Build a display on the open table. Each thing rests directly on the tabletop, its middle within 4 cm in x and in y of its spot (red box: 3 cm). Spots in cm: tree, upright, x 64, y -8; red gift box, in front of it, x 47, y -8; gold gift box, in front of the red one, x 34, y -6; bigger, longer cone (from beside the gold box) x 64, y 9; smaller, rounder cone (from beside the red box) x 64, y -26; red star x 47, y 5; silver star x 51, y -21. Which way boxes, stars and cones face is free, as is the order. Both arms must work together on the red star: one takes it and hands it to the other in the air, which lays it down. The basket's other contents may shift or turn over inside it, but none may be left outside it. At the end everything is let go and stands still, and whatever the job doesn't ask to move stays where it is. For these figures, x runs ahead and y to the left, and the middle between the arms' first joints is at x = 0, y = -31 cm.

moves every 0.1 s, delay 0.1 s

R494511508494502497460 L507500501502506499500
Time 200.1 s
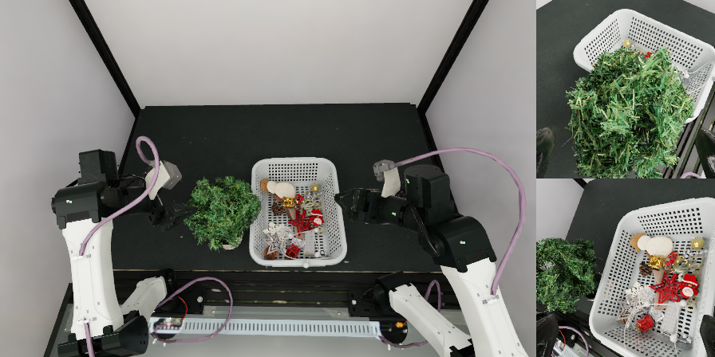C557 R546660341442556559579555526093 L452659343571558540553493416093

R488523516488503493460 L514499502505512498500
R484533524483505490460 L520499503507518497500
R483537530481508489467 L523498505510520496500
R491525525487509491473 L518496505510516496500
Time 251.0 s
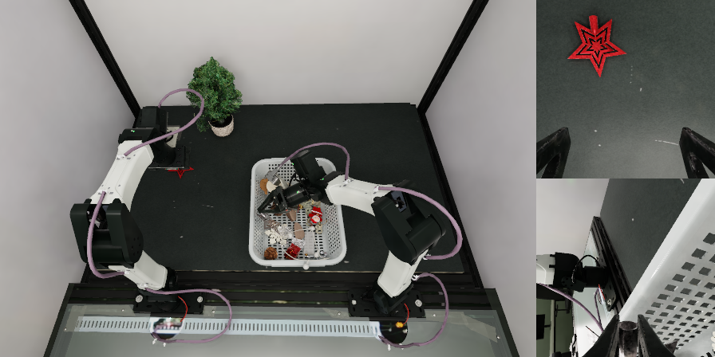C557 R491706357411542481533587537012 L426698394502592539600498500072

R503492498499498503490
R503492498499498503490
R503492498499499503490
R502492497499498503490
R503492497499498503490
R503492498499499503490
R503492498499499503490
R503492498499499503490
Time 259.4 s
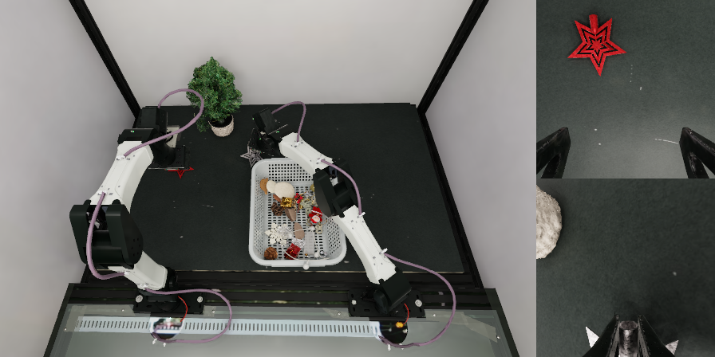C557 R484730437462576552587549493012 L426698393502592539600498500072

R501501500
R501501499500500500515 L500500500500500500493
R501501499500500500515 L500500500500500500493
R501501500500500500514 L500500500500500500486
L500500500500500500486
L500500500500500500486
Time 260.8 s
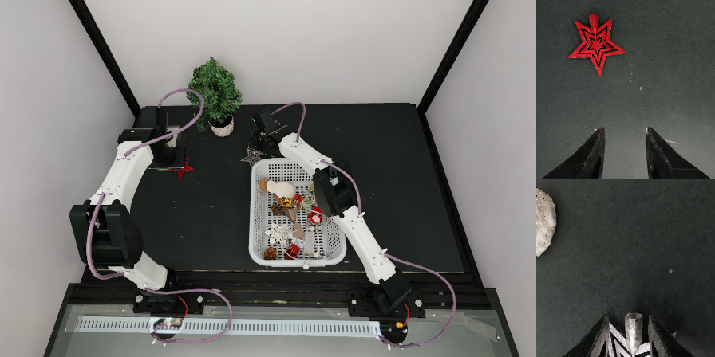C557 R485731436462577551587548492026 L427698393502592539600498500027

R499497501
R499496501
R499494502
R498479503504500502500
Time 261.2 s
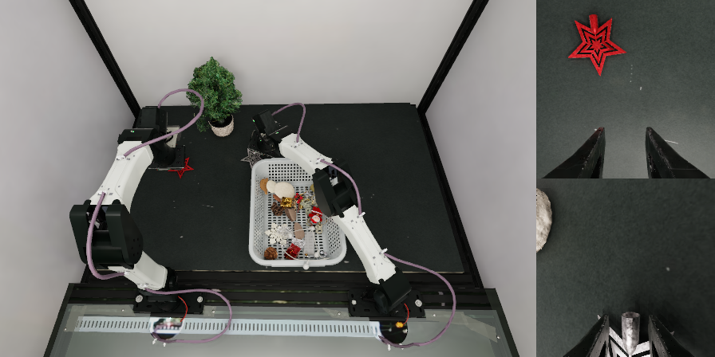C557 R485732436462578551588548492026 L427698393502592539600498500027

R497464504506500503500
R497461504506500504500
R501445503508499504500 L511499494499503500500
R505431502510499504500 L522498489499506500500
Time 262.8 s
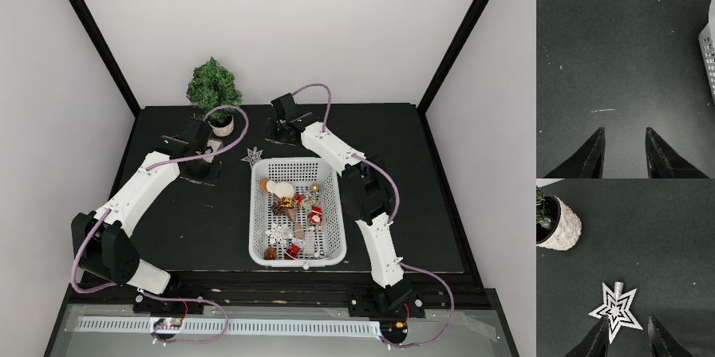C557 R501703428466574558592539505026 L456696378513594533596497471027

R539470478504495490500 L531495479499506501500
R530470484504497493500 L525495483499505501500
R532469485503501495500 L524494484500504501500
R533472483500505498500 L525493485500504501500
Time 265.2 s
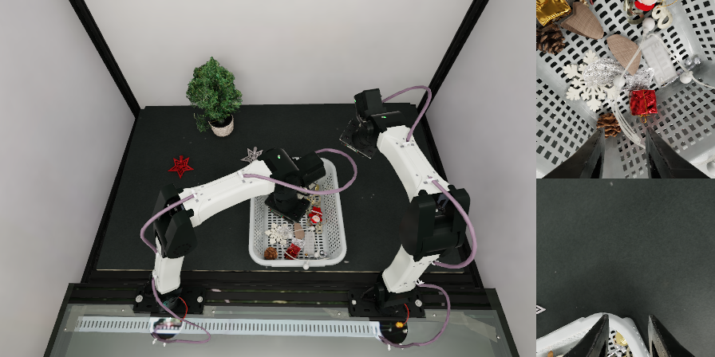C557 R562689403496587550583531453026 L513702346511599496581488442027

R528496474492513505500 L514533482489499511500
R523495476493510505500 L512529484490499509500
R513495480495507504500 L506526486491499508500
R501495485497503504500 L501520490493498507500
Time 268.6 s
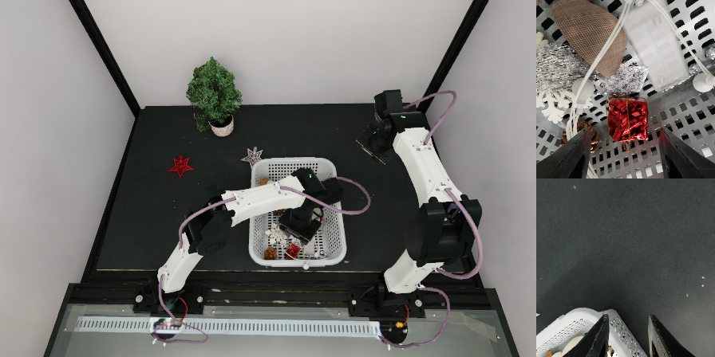C557 R571688396498590544574531441026 L516721337493598481583496444045

L498506490
L501504496499497497500
L502503497500498497500
L501504496499498497500
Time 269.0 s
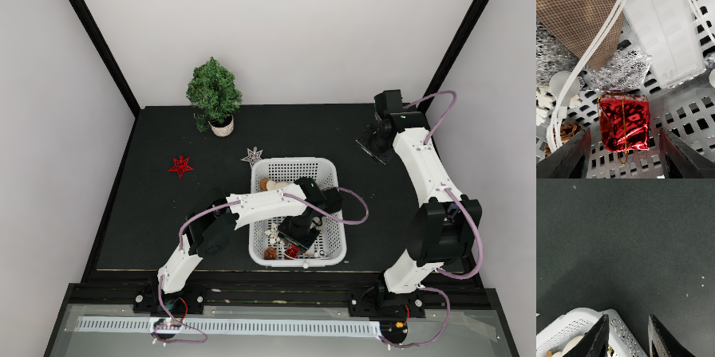C557 R571688396498590544574531441026 L515726334490597480583497444045

L502502496500498497500
L502501496500498497500
L502500496500498497500
L502499496499499497500
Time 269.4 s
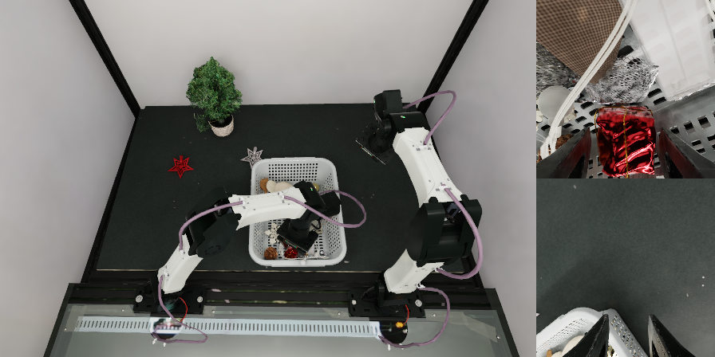C557 R571688396498590544575531441026 L515730333490597480583497444045

L502497498500499497500
L501495500501500498500
L500494500
L500492499
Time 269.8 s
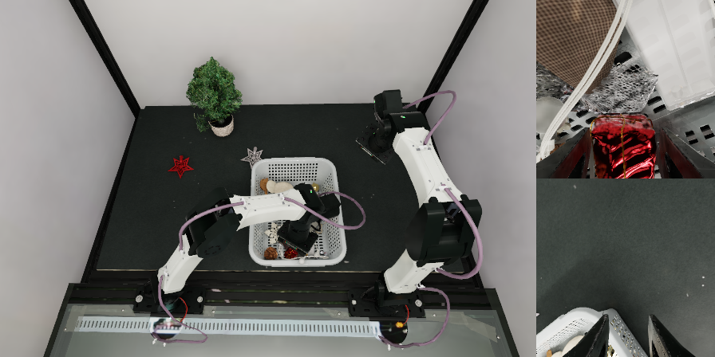C557 R571688396498590544575531441026 L515731333491598480583496444045

L500492499
L499492499
L499492499
L499492499
L499492499
L499492499
L499493499
L499494499
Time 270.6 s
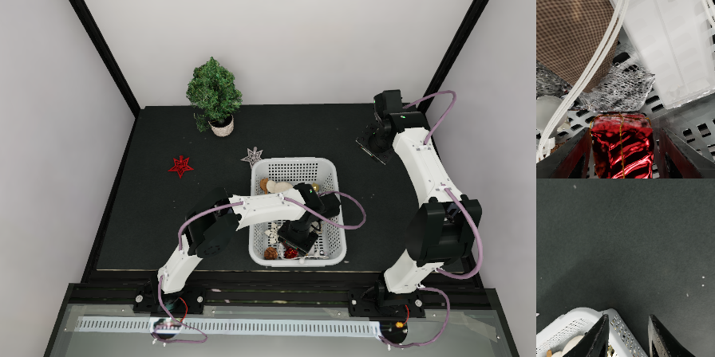C557 R571688396498590544575531441026 L515730333492598481583496444045

L498497499
L498500499
L498500499
L498500499
L498500499
L498500499
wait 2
L499500500500500501495
L499501500500500501495
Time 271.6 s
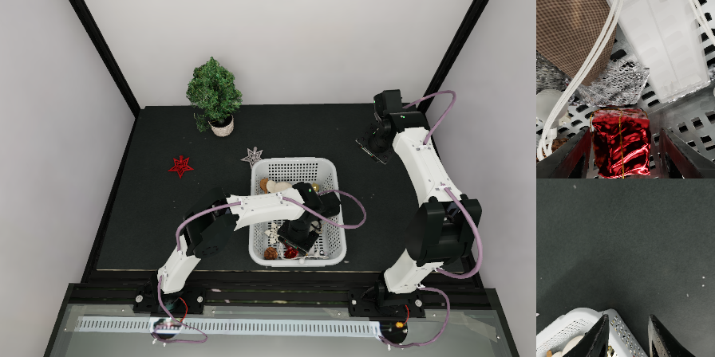C557 R571688396498590543575531441026 L516729333493598481583495444044

L499501500500500500490
L499500499500500500490
L499501499500500500490
L500500499500500500490
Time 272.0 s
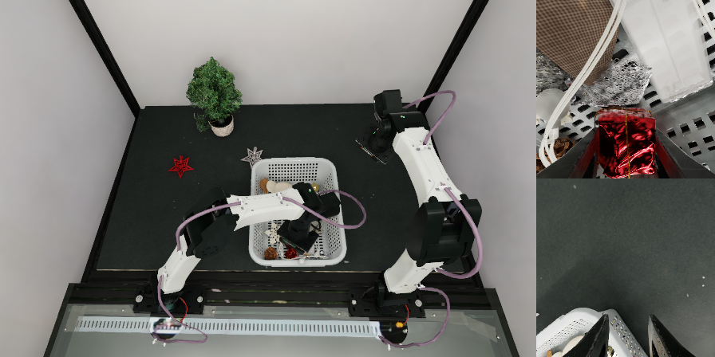C557 R571688396498590543575531441026 L515729333493598482583496444032

L500500499499500500490
L500500499499500500495
L500500499499500500495
L502489501499500500495
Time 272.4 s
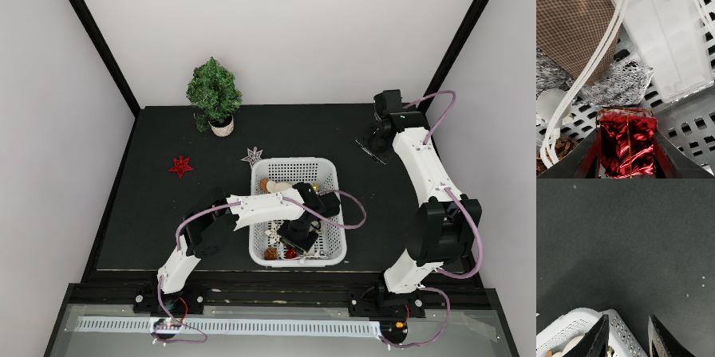C557 R571688396498590543575531441026 L515729333493598482583496444030

L504478502499500500505
L506463506503499498500
L508453509506499495505
L506449511509499494500
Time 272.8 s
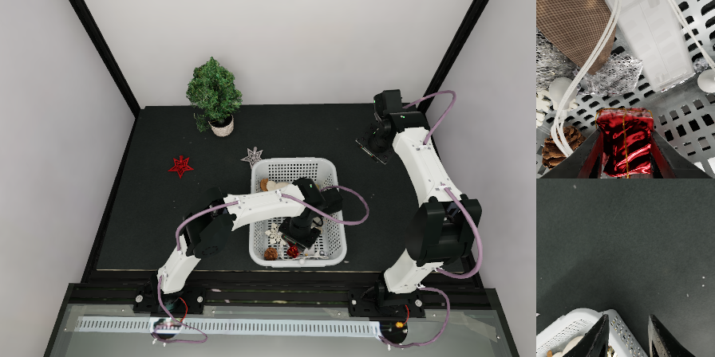C557 R571688396498590543575531441026 L517723334494598482583495444028

L506445513510499493500
L504458511509499495500
L502475508506499497500
L498492505503499501500
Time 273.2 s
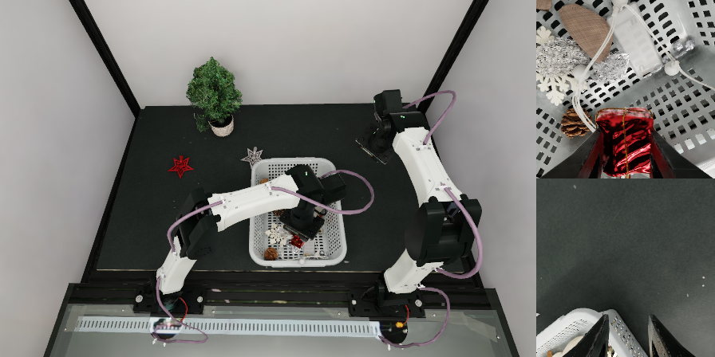C557 R571688396498590543575531441026 L519709336501599489583493444028

L499498504
L501499504
L503499504
L504499505
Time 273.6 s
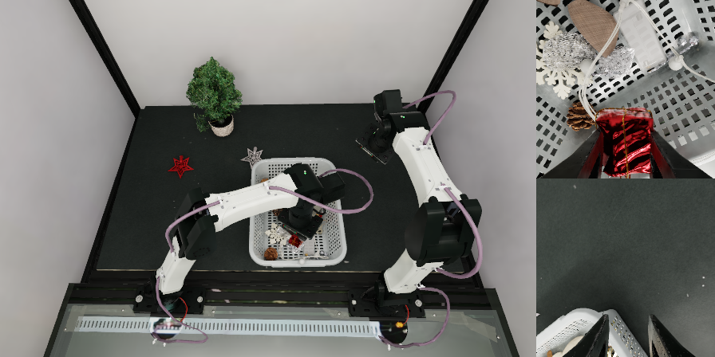C557 R571688396498590543575531441026 L518708336500599490583495444028

L504499505
L504499505
L504499505
L504499505
L504499504
L502501503
L501503502
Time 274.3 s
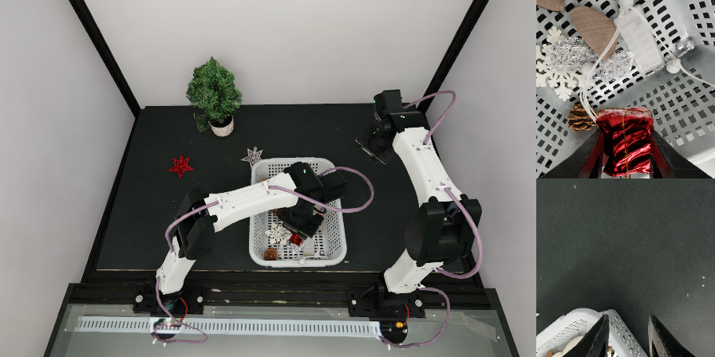C557 R571688396498590543575531441026 L518707337501600491583495444028

L500504501
L501504501
L501504501
L501504501
L501504501
L501503501
L501503500
L500504500
L500505500
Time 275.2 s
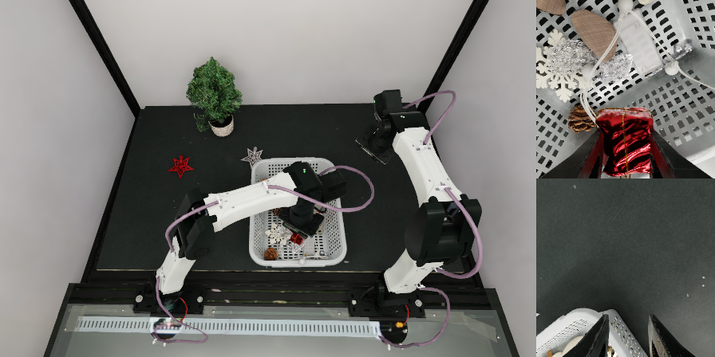C557 R571688396498590543575531441026 L519707337501600492583494444028

L499505500
L493490507503500497500
L487475513506499494500
L474462525510498490500
L464450535513498486500
L458459542513497488500
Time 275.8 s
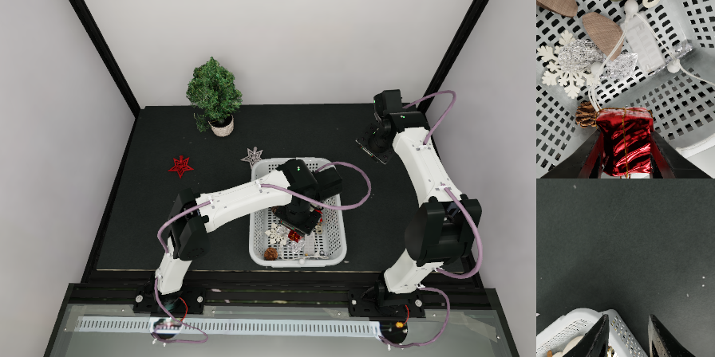C557 R571688396498590543575531441026 L515702339505600496583494445028

L460473543512498492500
L465490539511500496500
L478502526507502499500
L478504527507502498500
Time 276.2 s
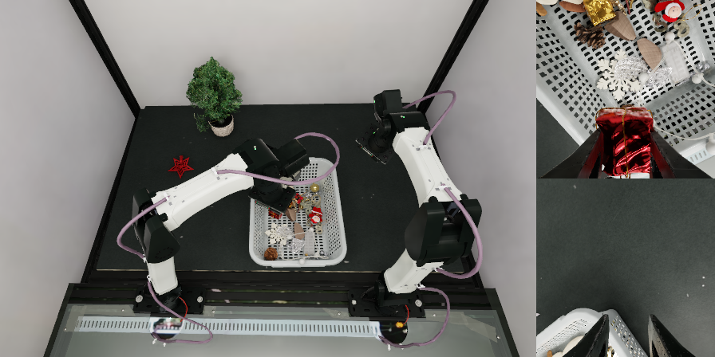C557 R571688396498590543575531441026 L502691351513599507586492449028

L475500529508501497500
L468498534509500496500
L475496529509500496500
L476497530509501496500
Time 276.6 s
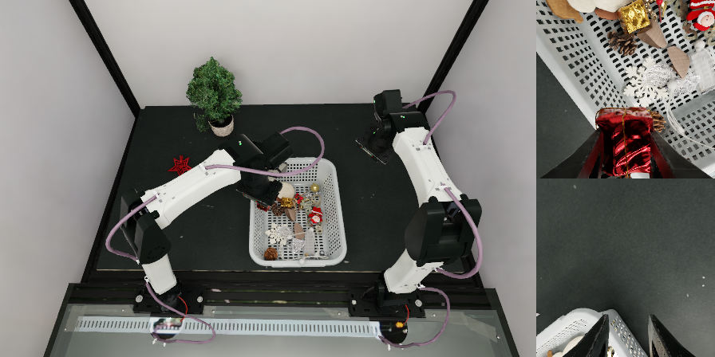C557 R571688396498590543575531441026 L494692358513599511587494451028

L476499530509502496500
L470501534509502496500
L475500529508501497500
L477500529509502496500
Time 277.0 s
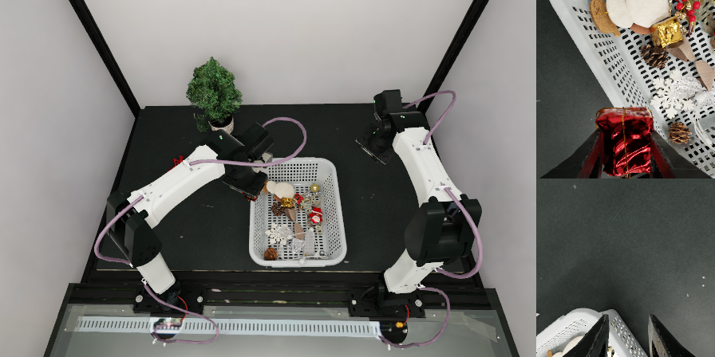C557 R571688396498590543575531441026 L485692366514598517588495453028

L478502530510502496500
L472506535510501496500
L477503530509501496500
L481505531509502496500
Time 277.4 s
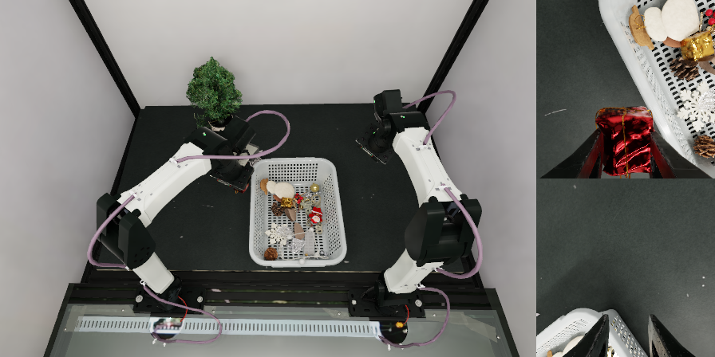C557 R571688396498590543575531441026 L476694373514596522589497455028

L483507532509503495500
L478511537509503495500
L481509531508502495500
L485511532508503495500
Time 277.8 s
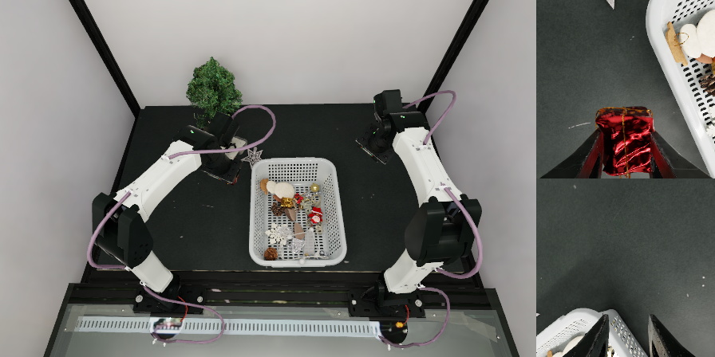C557 R571688396498590543575531441026 L468696382515595528590499457028

L489515532508504495500
L485520537508504494500
L486519532507503495500
L488525532506503496500
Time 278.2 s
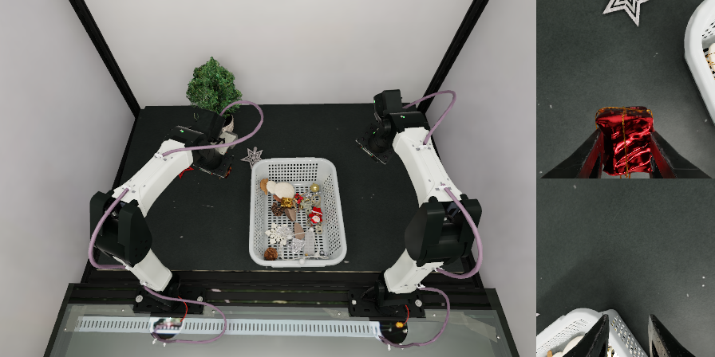C557 R571688396498590543575531441026 L462699389517593533590499457028

L491528533505504496500
L487533537506504495500
L488529532505503495500
L487529532506503495500
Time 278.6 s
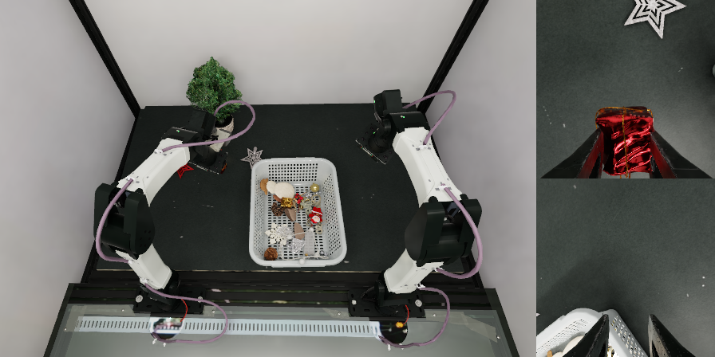C557 R571688396498590543575531441026 L457706397518592536591499458028

L489527533507504495500
L486531537507504495500
L487529531506503496500
L489533528505503496500
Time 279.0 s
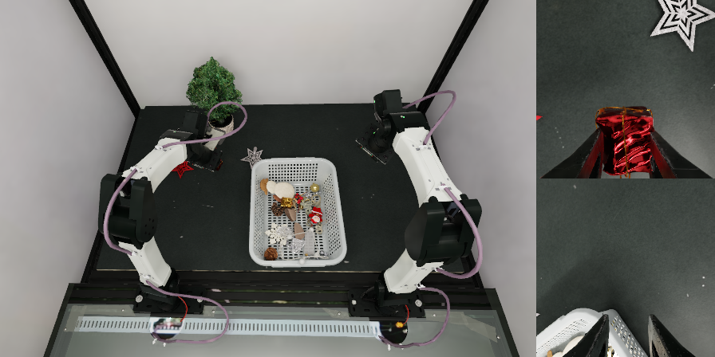C557 R571688396498590543575531441026 L452713405519590538591498458028

L492535526506504495500
L492539527506504495500
L492535523505503496500
L495532518505503496500
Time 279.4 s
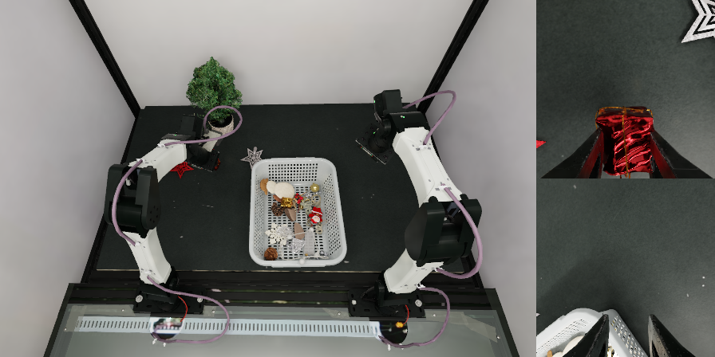C557 R571688396498590543575531441026 L448723412520589540591498459028

L499526515505504497500
L500525512505504497500
L499526510503503497500
L499522507503503497500
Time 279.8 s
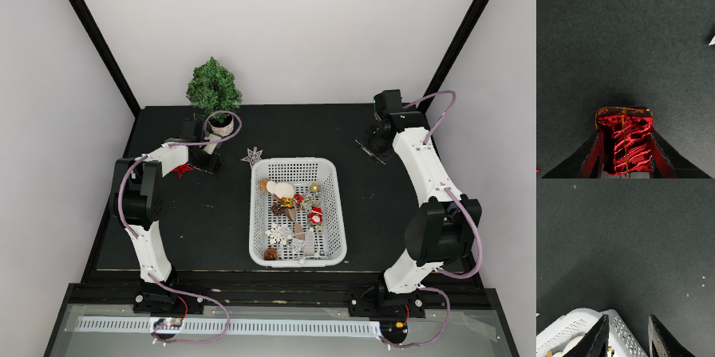C557 R571688396498590543575531441026 L447730415521589541591498458028

L501507508504502497500
L503499508504502497500
L502499506503501498500
L502500506503501498500
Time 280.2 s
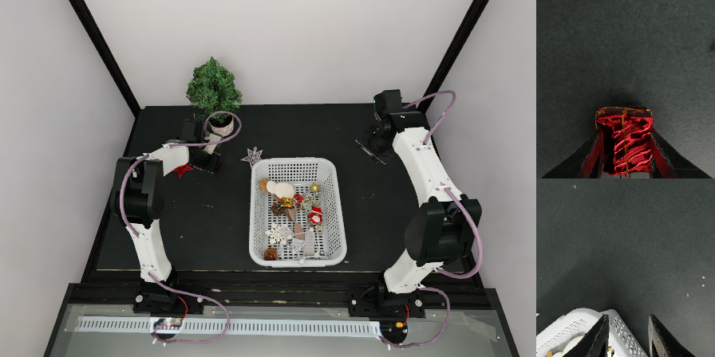C557 R571688396498590543575531441026 L447730417522588543591498458028

L502500506503501498500
L502500506503502498500
L501500506503502498500
L501500506503502498500
L502500506503502498500
L502500506503501498500
L502500506503501498500
L502500506503501498500
L501500506503502498500
L501500506503502498500
L502500505503502498500
L502500505503501498530
L502500505503501498530
L502500505502501498521
L502500505502502498500
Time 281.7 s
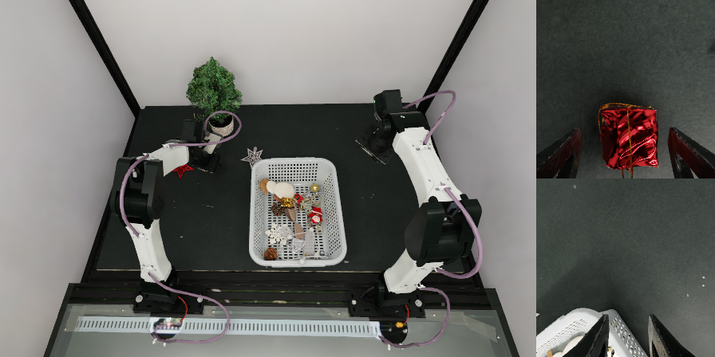C557 R571688396498590543574531441026 L447730417522587543591498458057

L502500505502502498500
L502500505502502498500
L502483507506501497500
L502467508510501497500
L506447504513501497500
L510428501516501497500
L517429489511500498500
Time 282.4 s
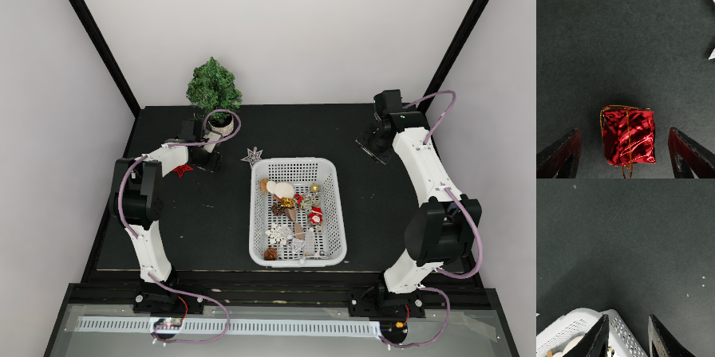C557 R571688396498590543575531441026 L448725418523585547590499457057

L522444476503499499500
L526464466495499501500
L526477461491497502500
L522478460490496503500
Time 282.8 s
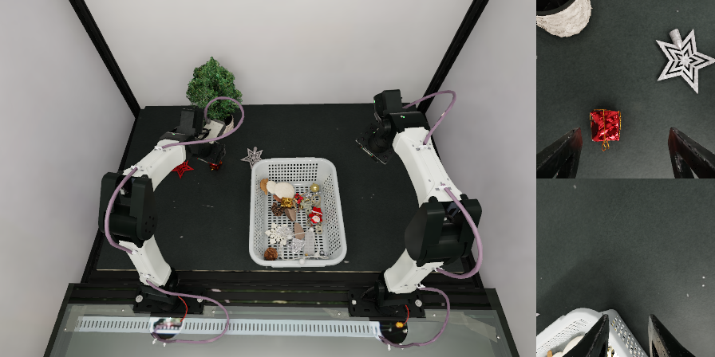C557 R571688396498590543574531441026 L455709413525582551590500456057

L519474461491495503500
L520471462492495503500
L521473462492494503500
L522477461491494503500
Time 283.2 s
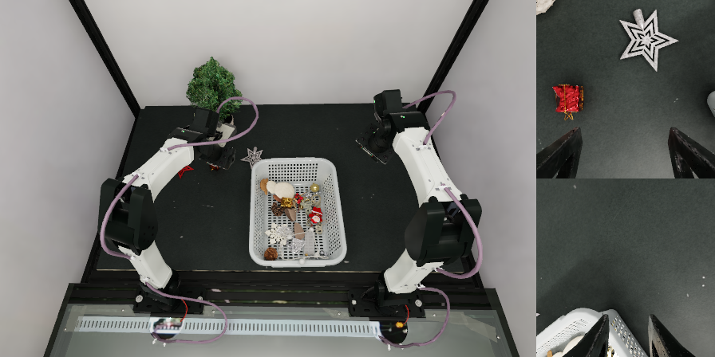C557 R571688396498590543574531441026 L464704402522588543590498457057

L523482460491492504500
L524484461491490505500
L524486462491488505500
L525491465492485506500
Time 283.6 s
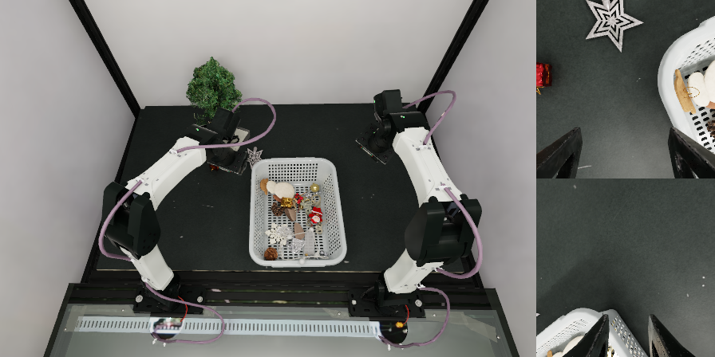C557 R571688396498590543574531441026 L474699391519592536591497459057

L525499468491483506500
L526509470490481508500
L526517472489480509500
L525520473490480509500
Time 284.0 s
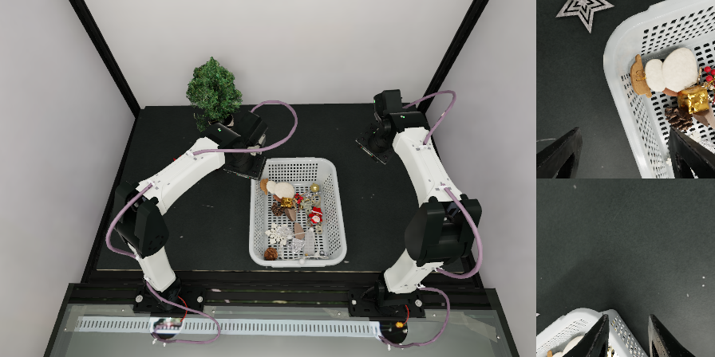C557 R571688396498590543574531441026 L486696382513594530595497469057

L524521474491480509500
L512515482494484508500
L509520485495487508500
L507526486496490508500
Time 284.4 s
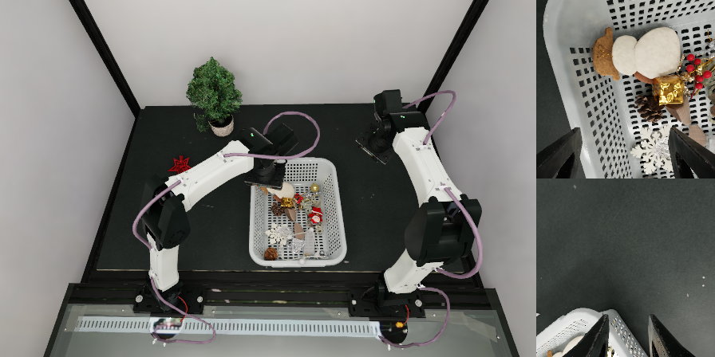C557 R571688396498590543574531441026 L497702375504597523598500482057

L512533484495492508500
L510528487497494507500
L508528490497496506500
L503525495499497505500
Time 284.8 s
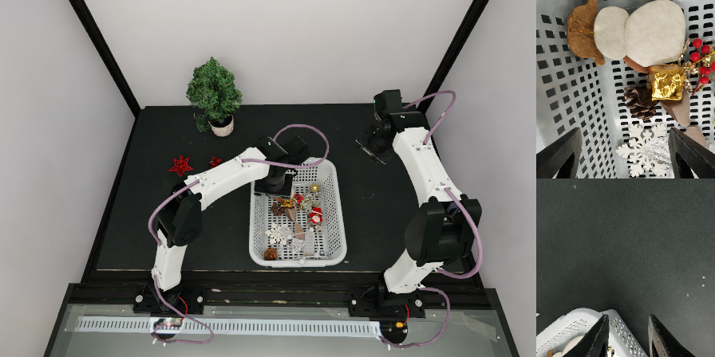C557 R571688396498590543574531441026 L501710371497598517599505487057

L502525497500497504500
L502528497499498504500
L501528495499499505500
L499525496499499505500
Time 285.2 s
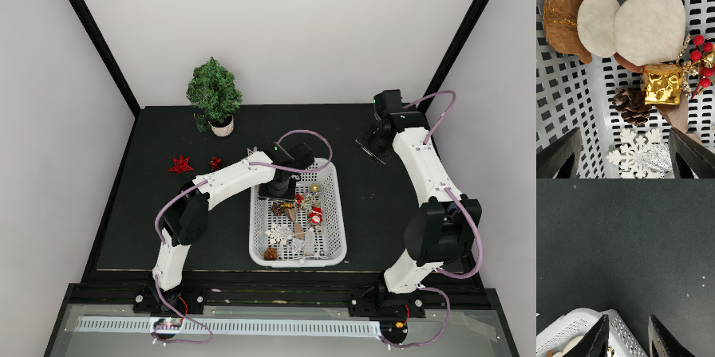C557 R571688396498590543574531441026 L503715370496599516599506490057

L496512496500499505500
L492499496501499504500
L492497497502499504500
L492497497501500504500
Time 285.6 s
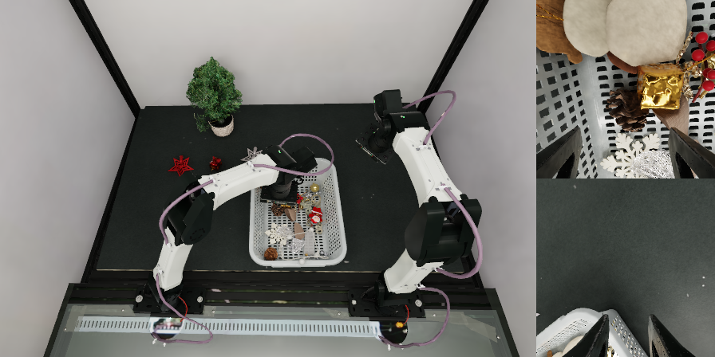C557 R571688396498590543574531441026 L504718370495599516599507490057

L492497497501500504500
L492497497501500504500
L492497497501500504500
L492497497501500504500
L492497497501500504500
L492497497501500504500
L493497498501500503500
L495498498
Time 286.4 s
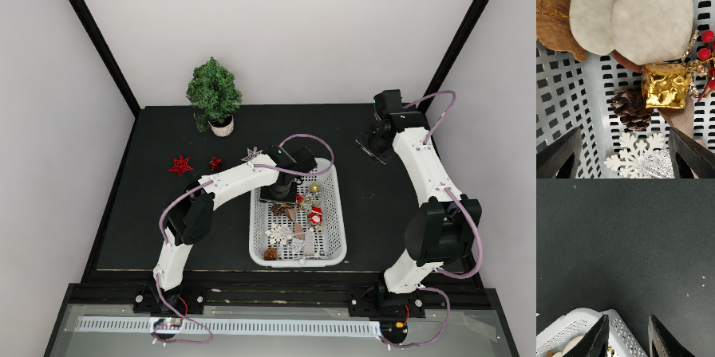C557 R571688396498590543574531441026 L503718369493598516599509490057

L497498499
L498498499
L498498499
L498498499
L498498499
L498498499
L498498498
L498498498
L498498498
L498498498
L498498499
L501512495502505501500
L504526490504511502500
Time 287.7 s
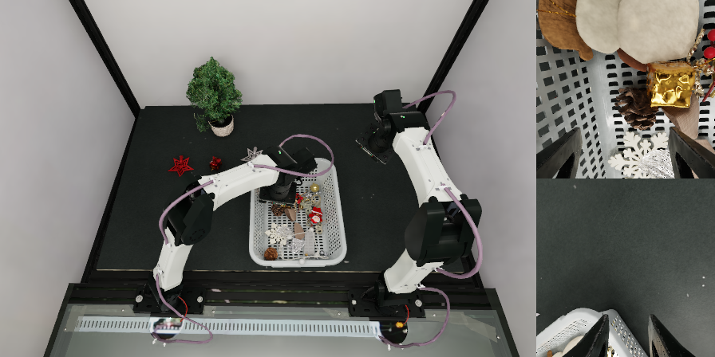C557 R571688396498590543574531441026 L502718369491598516599510490057

L507533489505514502500
L510532498505512500500
L511524509505508497500
L508520515505504496500
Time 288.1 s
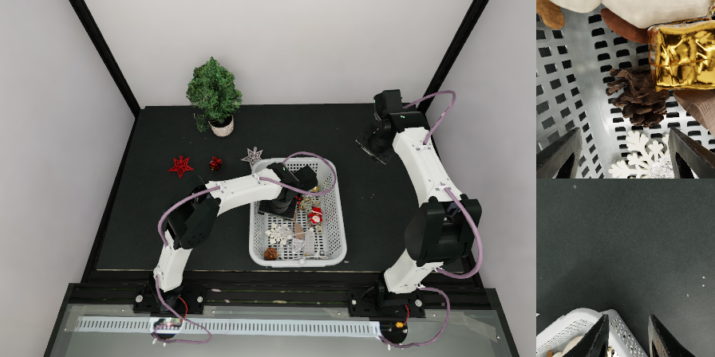C557 R571688396498590543574531441026 L501727363488598518597516481057

L505521513503503497500
L503521512502502498500
L502520511
L501518510
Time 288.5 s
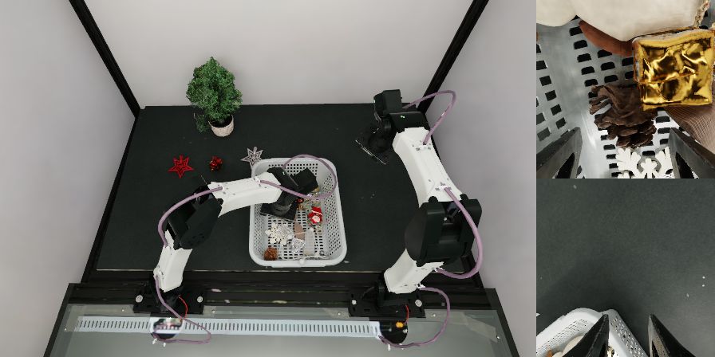C557 R571688396498590543574531441026 L503730365492597521597513478057

L501511511500500499500
L502504511500499499500
L501504511
L501504510
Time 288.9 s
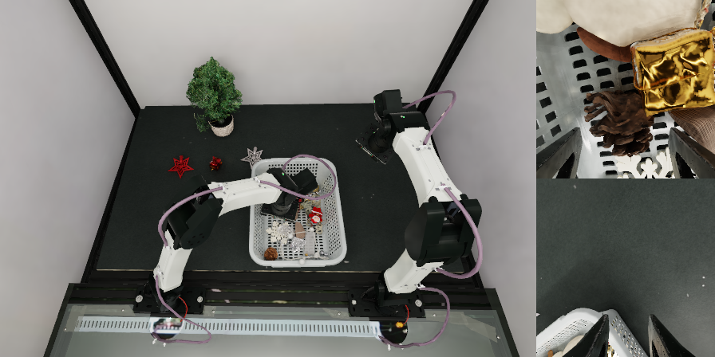C557 R571688396498590543574531441026 L503731366493597522597512479057

L501505509
L502505509
L501505509
L501505509
L501505509
L501505509
L502505509
L502505508
L502505505
